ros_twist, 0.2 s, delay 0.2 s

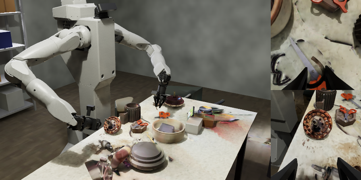R 338 -368 160, -18 88 -43, 98 21 1, 60. L 471 143 123, -3 -36 -93, -100 3 2, 27. Camera 1360 -1450 908, -53 78 -34, 83 56 0

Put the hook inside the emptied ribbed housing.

right_twist: {linear: {x: 0.000, y: 0.000, z: 0.000}, angular: {x: 0.00, y: 0.00, z: 0.00}}
right_gripper: {position: 0.060}
left_twist: {linear: {x: -0.191, y: -0.073, z: 0.055}, angular: {x: 0.44, y: -0.15, z: -1.11}}
left_gripper: {position: 0.000}
